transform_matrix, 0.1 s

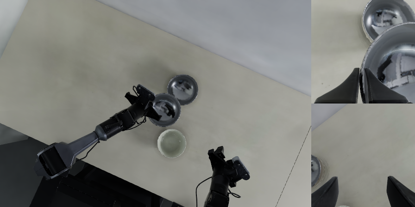R 334 -300 260, 61 -7 -79, -47 -83 -30, 59. L 408 37 154, 46 -22 -86, -19 -97 15, 5. Camera 373 -3 1327, 3 1 -100, 42 -91 0
right matrix: 0.631 -0.475 0.613 0.334 -0.558 -0.827 -0.065 -0.300 0.538 -0.301 -0.787 0.260; gripper: 0.059
left matrix: 0.865 -0.195 0.463 0.408 -0.100 -0.970 -0.222 0.037 0.492 0.146 -0.858 0.154; gripper: 0.005

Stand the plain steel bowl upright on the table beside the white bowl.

right matrix: 0.621 -0.561 0.548 0.367 -0.620 -0.779 -0.095 -0.303 0.480 -0.281 -0.831 0.252; gripper: 0.056
left matrix: 0.864 -0.190 0.466 0.408 -0.095 -0.971 -0.219 -0.002 0.494 0.146 -0.857 0.148; gripper: 0.000
